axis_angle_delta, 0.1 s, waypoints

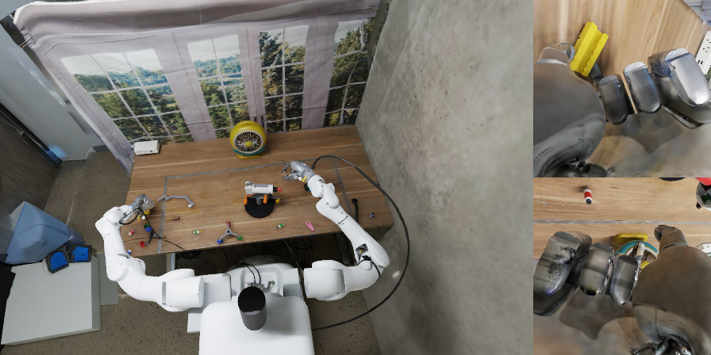R 598 -166 220, 13 54 -83, -97 26 1, 22, tips -36 -149 237, -34 -179 237, -11 -149 138, 8 -150 135, 27 -154 126. L 544 597 19, 13 45 -88, 93 -36 -4, 22, tips -51 152 232, -51 183 232, -27 152 133, -6 155 129, 17 164 122. Camera -182 -35 1406, 55 -3 -84, -7 -100 -1

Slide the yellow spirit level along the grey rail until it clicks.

right position: -1.9 2.0 2.2; rotation: 0.74 -0.29 0.61 8.6; gripper: 3.6; thumb: -0.3 0.6 0.2; index: -0.2 -0.8 0.2; ring: 0.0 0.0 0.0
left position: -0.7 -3.1 3.7; rotation: -0.91 -0.41 -0.05 8.4; gripper: 0.0
